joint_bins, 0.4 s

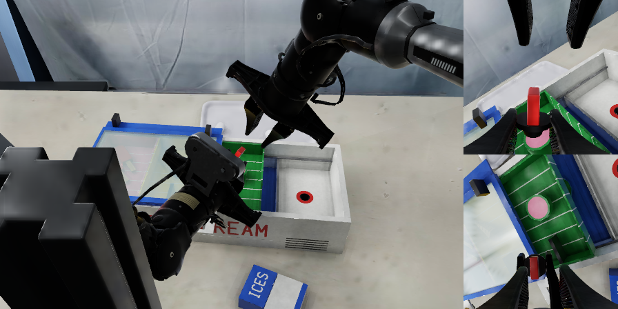R joints 28 94 -79 12 60 56, 321 -76 212, 24 32 -92, -46 -79 -40, 23. L joints -65 110 -44 -47 -57 44, 321 -35 150, 90 -41 -17, -44 -81 -40, 25. Camera -157 -48 592, 75 2 -66, 3 -100 0

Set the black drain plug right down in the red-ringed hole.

128 128 128 128 128 127 56 126 130 126 127 127 129 37
